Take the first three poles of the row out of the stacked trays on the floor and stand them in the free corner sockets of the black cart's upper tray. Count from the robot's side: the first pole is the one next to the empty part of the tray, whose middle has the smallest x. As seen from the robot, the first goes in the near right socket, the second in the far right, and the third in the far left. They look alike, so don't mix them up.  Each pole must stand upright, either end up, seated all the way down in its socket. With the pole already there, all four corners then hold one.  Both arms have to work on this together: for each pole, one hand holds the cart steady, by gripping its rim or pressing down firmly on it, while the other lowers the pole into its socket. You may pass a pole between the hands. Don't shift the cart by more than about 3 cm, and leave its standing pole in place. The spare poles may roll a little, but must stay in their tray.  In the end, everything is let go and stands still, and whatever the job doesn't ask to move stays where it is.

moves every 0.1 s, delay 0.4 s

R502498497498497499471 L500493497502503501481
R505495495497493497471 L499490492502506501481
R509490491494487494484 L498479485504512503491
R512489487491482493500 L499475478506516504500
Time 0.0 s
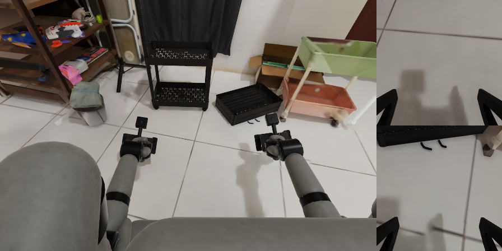C546 R588655382516566574597477500089e577602265 L448660381489569571598519498089e455603265

R518484483489477490500 L498464474509520505500
R521479481488474488500 L498458471510523505500
R522477481488473488500 L495454471510524507500
R523478481488472488500 L499455471510525507500
R523478480488472487500 L501456470510525507500
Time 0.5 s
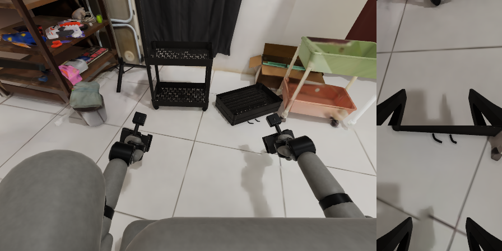C546 R591652376503574567591470529059e590595262 L450644377504558581594525478069e445601254

R521476481488472487500 L502457470510525506500
R520476482488472487500 L503457471510525506500
R521476482488472488500 L503457471510525506500
R520477481488472488500 L503456472510525505500
R520477481488472488500 L503455473510524505500
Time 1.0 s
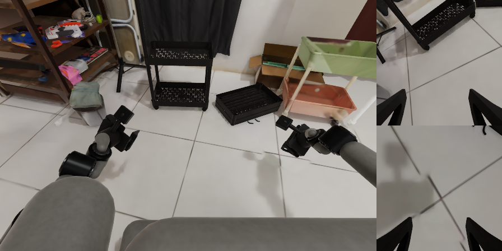C546 R600643364490589545559468575059e612573259 L448614365535539585574544449069e428592236

R520478481487472488500 L499462478509520505500
R521478481487472488500 L498467482507518504500
R521481484489476489500 L498476487505513503500
R518484485490480491500 L497479491505509503500
R513489489493485493500 L499491495502505501500
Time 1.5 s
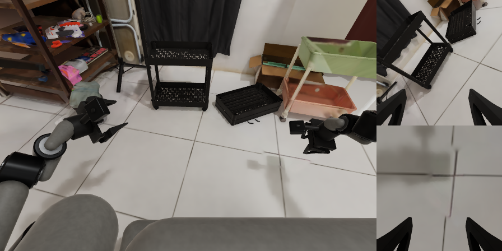C546 R609632353493599516502485599059e621551260 L450587350568527568539564434069e424586229

R510491492495489495500 L497499499
R506495496497494497500 L498502500
R505497499 L498502500
R503498500 L498502500
R502499500 L498502500
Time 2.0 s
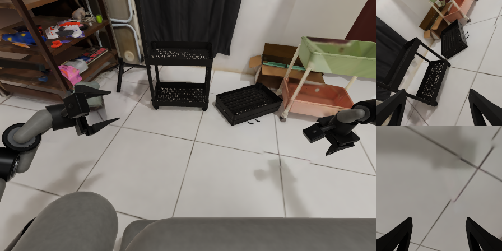C546 R614626347501600502473499596059e622544260 L450579347575525561530569435069e423585230

L499502499
hold
hold
hold
B505500500
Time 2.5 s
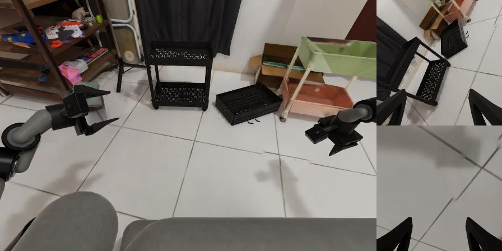C546 R615626346503600501471500596059e622543260 L450580347575525561530569434069e423585230

B510500501
B515500501
B518500502
B519500502
B519500502
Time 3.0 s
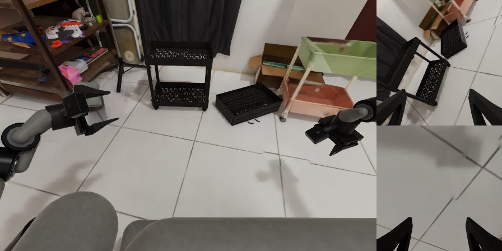C546 R615625347503600501471500596059e622543261 L450580348575525561530569434069e423585231

B519500502
B519500502
B519500502
B519500502
B519500502
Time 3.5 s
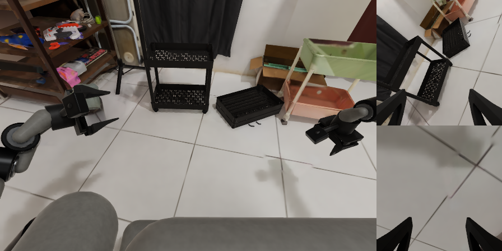C546 R616628348503600501470500595059e624546262 L450582347574525562531569435069e425588229

B518500503
B518500503
B519500502
B519500502
B519501502
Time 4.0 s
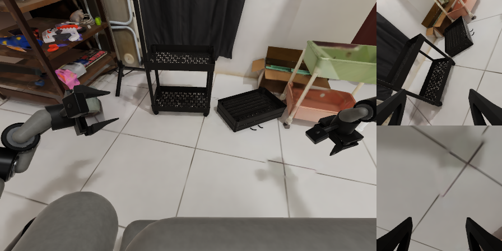C546 R616628347503600501471500596059e623546261 L451583347575525561530569434069e424588230

B519501502
B519501502
B519501503
B519501503
B519501502
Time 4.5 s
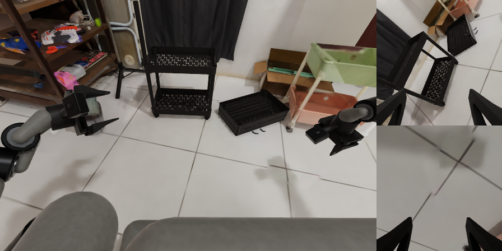C546 R616623350503600501470500595059e624541264 L450577349574525562531569435069e425583231

B519501502
B519500502
B519500502
B519500502
B518501502
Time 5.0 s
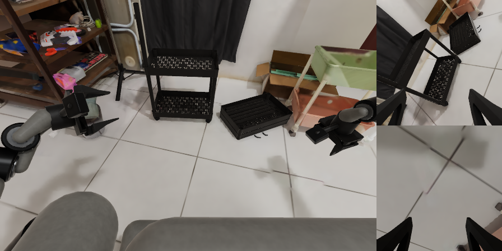C546 R616627347503600501471500596059e623545262 L451581348575525561530569434069e424587231

B519501503
B519501503
B519501503
B519501502
B519501502
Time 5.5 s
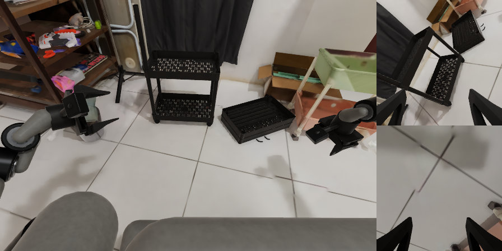C546 R615627347503600501471500596059e622545261 L449582347575525561530569434069e423587230

B519501502
B519501502
B519500502
B519500502
B519501503
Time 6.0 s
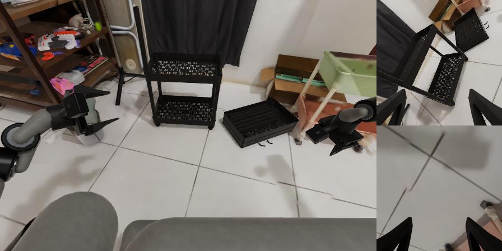C546 R617625349503600501471500596059e624543264 L451580351575525561530569434069e424585233

B519501502
B519501502
B518501503
B518501503
B519501502
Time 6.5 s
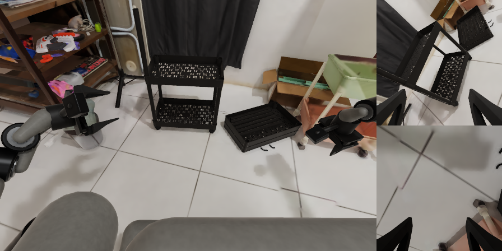C546 R615625347503600501471500596059e623543261 L450580347575525561530569434069e424585230

B519501502
B519500502
B519500502
B519501502
B519501503
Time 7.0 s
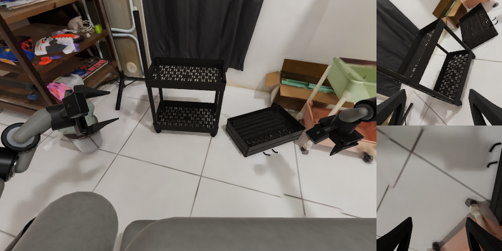C545 R618625348503600501471500596059e625543262 L452580348575525562531569434069e426585231

B519501502
B519501502
B519501503
B519501503
B519501503
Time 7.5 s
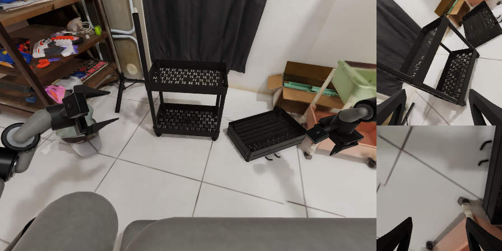C546 R615628348503600501471500596059e622546263 L450582350575525561530569434069e423587232

B519501502
B519501502
B519500502
B519500502
B519500502
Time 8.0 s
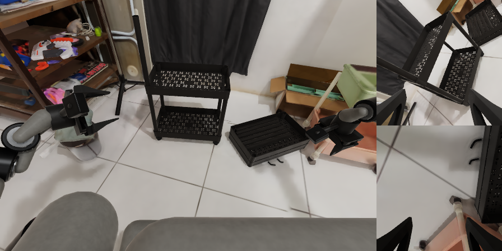C546 R617626345503600501472500596059e624544259 L452581347575525561530569434069e424586230

B519501502
B519501502
B518501503
B518501503
B518501502
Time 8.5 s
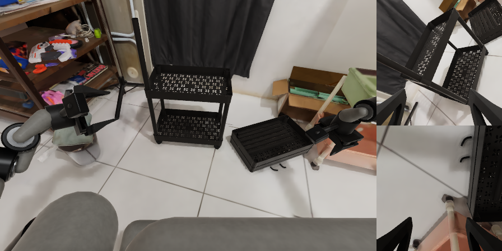C546 R615627347503600501472500596059e621544261 L450581349575525561530569434069e422586231

B519501502
B519501502
B519501502
B519501503
B519501503
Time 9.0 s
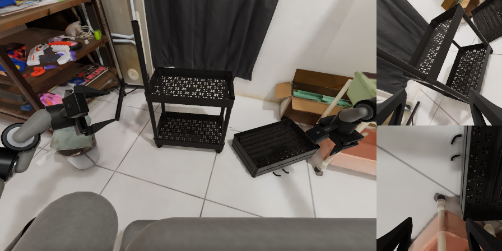C546 R616628348503600501470500595059e624546262 L450582347574525562531569435069e425588229

B519501502
B519501502
B519501502
B519500502
B519500502
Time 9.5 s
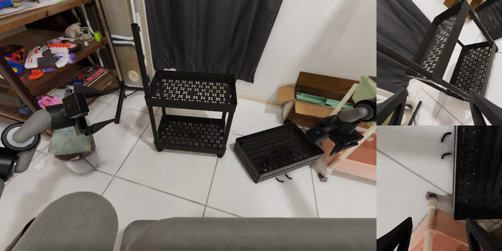C545 R622628353503600501470500595059e630546268 L457582352574525562531569435069e432587234

B519500502
B519501503
B519501503
B519501502
B519501502
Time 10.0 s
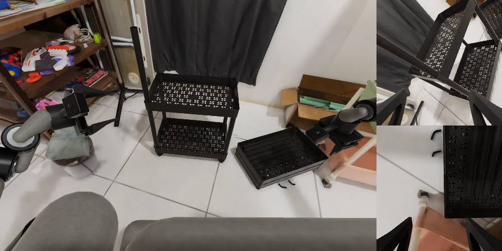C546 R616627350503600501471500596059e624545264 L451582350575525562531569434069e425587232

B519501502
B519501502
B519501503
B519501502
B519501502
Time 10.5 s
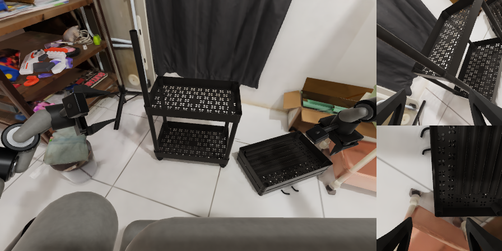C546 R617628350503600501469500595059e625546264 L451582347574525563532569435069e427588229

B519501502
B519501502
B519501503
B519500503
B514500502
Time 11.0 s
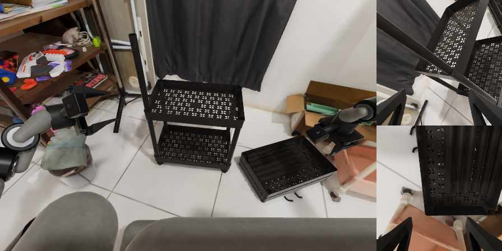C546 R616625346503600501471500596059e623543260 L451580346575525561530569434069e424585229

B509500501
hold
hold
hold
hold
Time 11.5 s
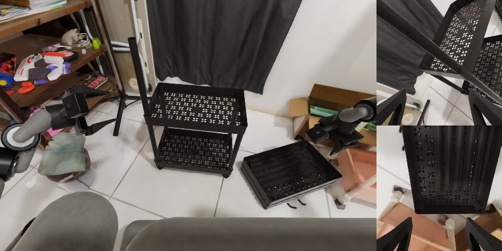C546 R615624348503600501470500595059e623542262 L449579347574525562531569435069e424584229

R500504500501500498468 L503503500502500502500
R501509499501500497468 L506505499505499503500
R499518498502500495482 L512511498509498505500
R497526496502500493500 L519516496512499507500
R493535494503499491500 L522519495516498509500
R494539495504499489500 L524520495519497510500
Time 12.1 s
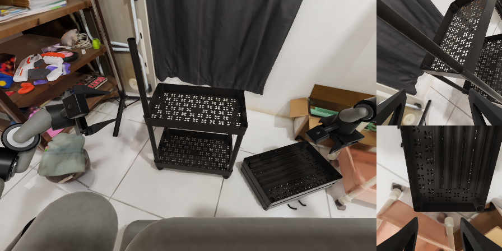C546 R617627346507600502470500595028e623547260 L450582346573526563529572437069e425588227

R495540494504499490500 L527521494520497510500
R494540494503499491500 L526520494520497510500
R494534497502499494500 L526518495521497510500
R493530497501500498500 L526518496521497510500e536525496
R499523498 L532518510517498508500e535525508
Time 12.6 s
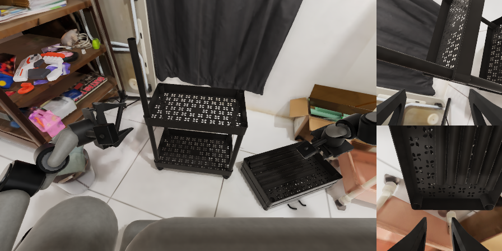C546 R619642344527596507470501595027e621555259 L461592344567519572515591462069e432594224

R497520499 L537516523514498505500
R496515499 L530504530510498503500
R496511498 L519500530504498500500
R497507498 L514497526
R498505498 L512497521
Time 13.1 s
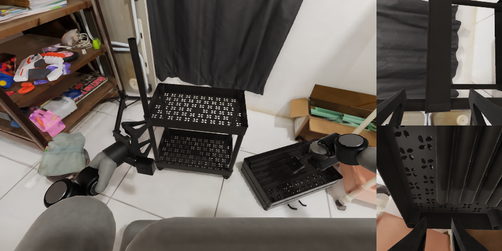C546 R618654344533594510469501595027e618565259 L478604345564507577499600493069e444603224

R498505498 L508497515
R498505498 L506499511
R497504498 L503500506
R497504498 L501500503
R497503498 L500499502
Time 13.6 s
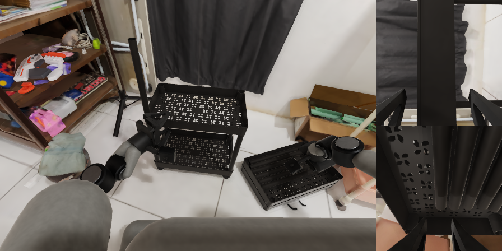C546 R618656344533594510470500595027e617567259 L486605356563504578499600496069e448607234

R498502499 L500499502
L500499502
hold
hold
hold
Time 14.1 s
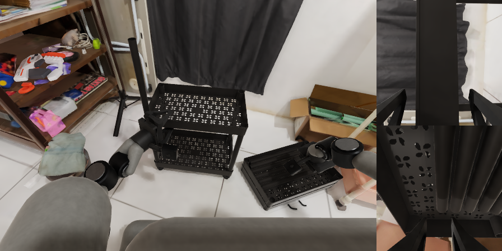C546 R618657344533594510470501595027e617567259 L487605357562504578499600496069e449607235

hold
R497507499 L500502500500500500484
R494514498 L500505500500500500484
R496519496 L500504500500500500492
R500520497
R502516500
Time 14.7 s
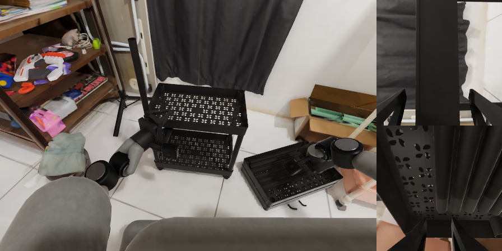C546 R617657344533594511469500595027e617569259 L487605357562504578499600496062e449607236

R500513501
R499510500
R501509499
R502508499
R502508498
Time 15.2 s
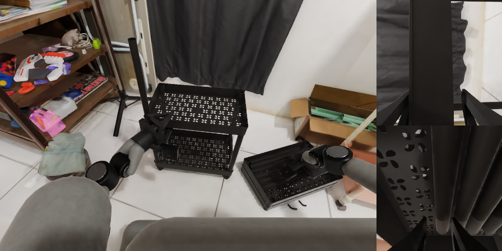C546 R616667343532594510469500595027e614574259 L487606357562505578498600496053e449607236

R501505498500500500473 L500500500500500500460
R500502499500500500473 L500500500500500500460
R501501499500500499484 L500502500499500501462
R501501499500500499484 L500502500499500501464
R501501499500500500484 L500502500499500500464
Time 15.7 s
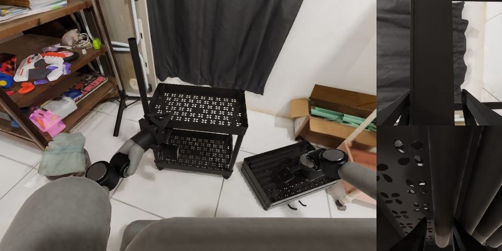C546 R616669343532594511469500595017e613576260 L487605358562503578499600497038e449607236

R501501498 L500502500500500500464
R501501498
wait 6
R502494500
R503486500
R506470502499501501490
R507456506500501502490
R499443508499504508490
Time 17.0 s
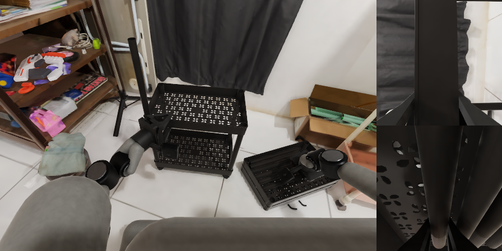C546 R616669343532594511469500595017e614574259 L487605358562503579499600497037e449607236

R491433509498507514490
R482431510498508518490
R478435507498509520490
R474438504497509521490
R473437504497508521490
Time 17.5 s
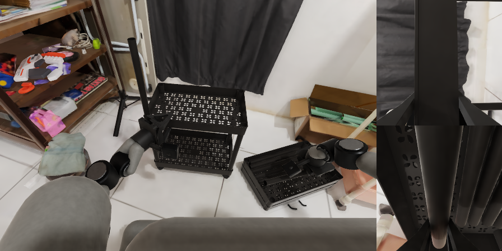C546 R611652341517599504473500596017e619562258 L487605358562503579499600497037e449607236

R472437506498508520490
R470438506498508520490
R463443506500507518490
R460446507502507516490
R455449507503507515490
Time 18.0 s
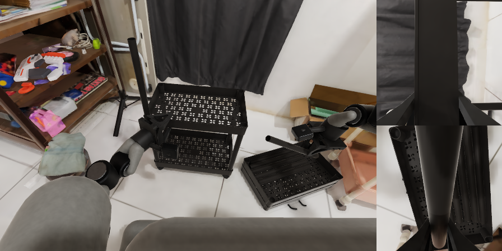C546 R596623341476597497492501600017e623542258 L487605358562503579499600497037e449607236

R456452506502507514490
R454453505502507514490
R453452505503507515490
R453453504503507514490
R453455504503507514490
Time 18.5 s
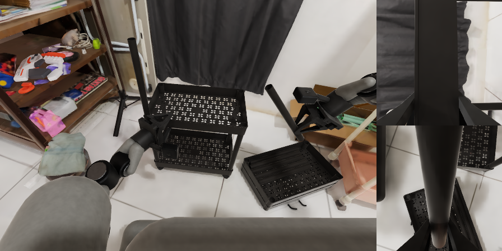C546 R574599343446584503505500600017e623529257 L487605358562503579499600497037e449607236

R454467505503505511490
R457480505502503509490
R463495505501501505490
R470506505
R482509503e497515511
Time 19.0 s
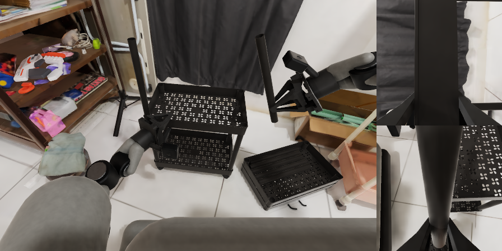C546 R551580345428568514519500598017e622527258 L487605358562503579499600497037e449607236

R490508501e497504505
R500503506
R502500508504501500490
R499498504
R500498502
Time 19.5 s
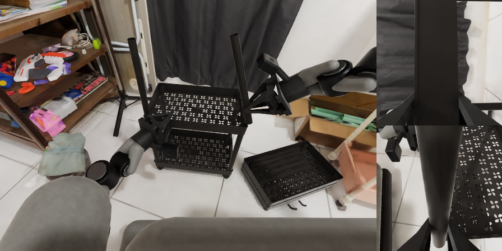C546 R539586344425565513520504598017e622537263 L487605358562503579499600497037e449607236

R500497502
R500496502
R500496502
R500496502
R500496502
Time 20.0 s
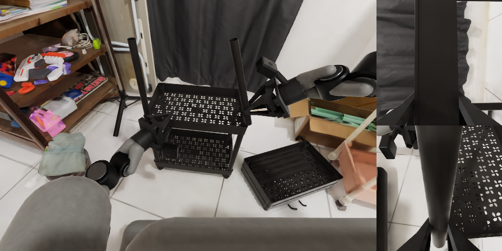C547 R537587347425564516522501598017e619539264 L485605360562503578499600497037e446608238

R500497501
R500498501
R500498501
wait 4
R498505502
R496509503
R497512502
R498513499
R501513498
R501512497
R500510498
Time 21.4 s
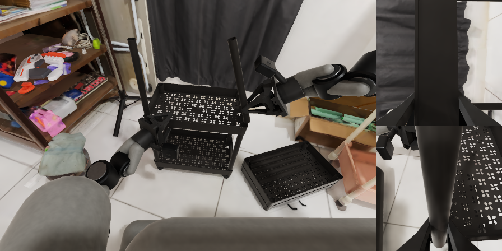C547 R536588349425564517521498598017e618540265 L485605360562503578499600497037e446608238

R499509498e498497503
R498509499e498496503
R499506500
R499504500
R500504499
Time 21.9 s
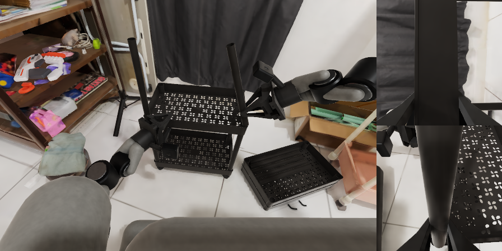C547 R535590348425564517521498598017e618541265 L485605360562503578499600497037e446608238

R500504499
R500504499
R500504499
R500504499
R500504499
R500503499
R500503499
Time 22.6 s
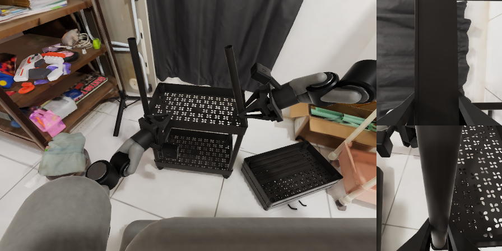C547 R535591348425564517521499598017e618541266 L485605360562503578499600497037e446608238

R500503499
R500503499
R501503499
R501503499
R501503499
R500502499
R500502499
R501502499
R502501499
R503500500
R504503500
R503504499
R501505500
R499506500
R500506500
R501506499e499497501
R501506498e499496501
R502506498
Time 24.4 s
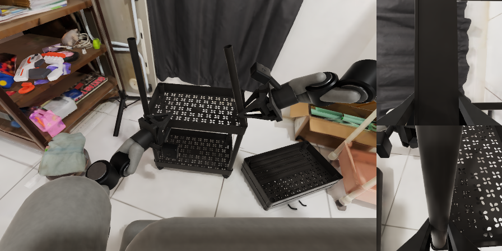C547 R534591349425564517521499598017e618541266 L484605360562503578499600497037e446608238

R502506497
R501506497
R501506498
R501506498
R502506497
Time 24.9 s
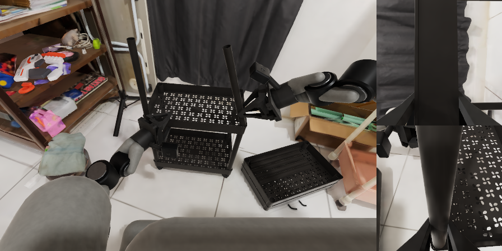C547 R534591349424563518521498598017e618540266 L484605360562503579499600497037e446608238

R502506497
R501506497
R501506498
R501506498
R503505498499500505490
R505504499500499510490
R508506497501499514490 L502501498
R509506496501500515490 L503500498
R510509495500500514490 L503500498
R509510495501500514490 L503500498
R507513495500500510490 L503500498
R506514495499500506490 L503500498
R506514495498499502490 L503500498
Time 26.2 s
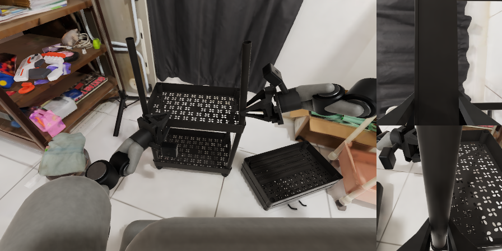C547 R536590350412543519521498598017e619542263 L483605360561503579499600497037e446608238

R507518495496499501490 L503500498
R505518495495500497490 L503500498
R504518496495501494490 L503500498
R503518495495501494490 L502500498
R504517495496500496490 L502500498
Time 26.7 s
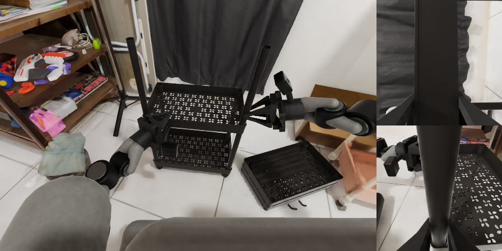C547 R538592349407531519520499598017e619546262 L484605360561502579499600497037e446608238

R504517495496500497490 L503500498
R505517495497500497490 L503500498
R506517495496501497490 L502500498
R506517495496501497490 L503500498
R505517495496500497490 L503500498
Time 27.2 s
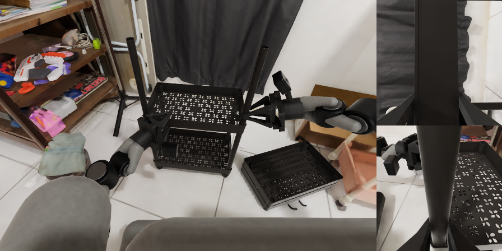C547 R537592349408533519520500598017e619546262 L484605360561502579499600497037e446608238

R504517494496500497490 L503500498
R505517495497500497490 L502500498
R505517495496501497490 L502500498
R505517495496501497490 L503500498
R505517495496500497490 L502500498
R505517495496500497490 L502500498
R505517495496501497490 L503500498
R506517495496501497522 L503500498
R505517495496500497522 L503500498
R504516495497500497518 L502500498
R502498501 L502500499
R500495501 L502500499
R500496501 L502500498
R500496501 L502501498
R507491499 L502500499
R514487497 L502500499
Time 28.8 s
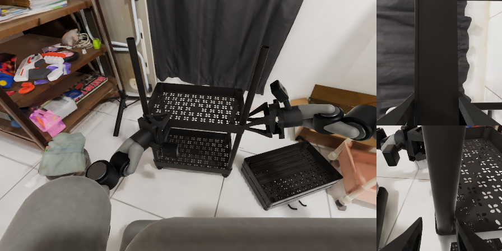C547 R539599347409537518521505598037e619546262 L484605360561502579499600497037e446608238

R528492497500499498490
R538500495500498495491
R551513497500496487495
R558521499500494480500
R556523500499492477500
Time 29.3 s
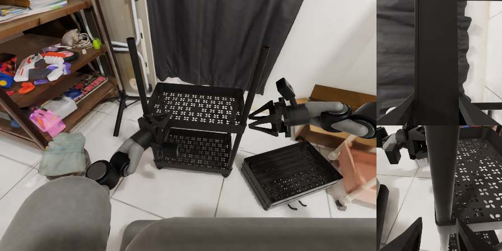C547 R544596346409538516519504598033e620542261 L484605360561502579499600497037e446608238

R553522501499492476500
R552522502500493477500
R552523501499493477500
R548525502499492477500
R542525503500492478500
